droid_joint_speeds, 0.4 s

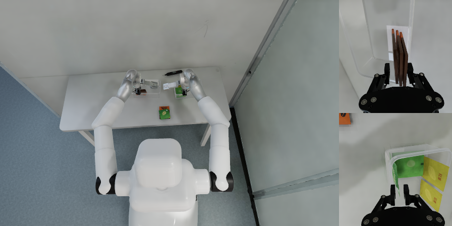R joints 82 8 -75 -37 -18 21 73, 646 -134 90, 29 3 -96, 95 8 29, 14. L joints -86 13 86 -38 6 23 -72, 659 173 98, 31 -1 -95, -95 2 -31, 30. Camera -126 -22 1251, 46 -1 -89, -2 -100 0

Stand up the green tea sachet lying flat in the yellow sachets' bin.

[0.03, 0.04, -0.01, -0.08, 0.01, 0.04, 0.05, 0.80, -0.02, 0.03, 0.00, -0.06, 0.00, 0.03, -0.03, 0.56]
